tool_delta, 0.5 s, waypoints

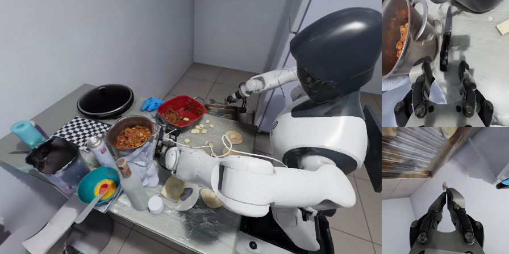R 257 794 1023, -57 78 27, -77 -39 -50, 2. L -132 699 543, -38 57 73, 88 46 10, 52. Camera 1045, 0 71 70, 100 0 0

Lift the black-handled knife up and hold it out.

R513488518502501496498 L498500522504504497499
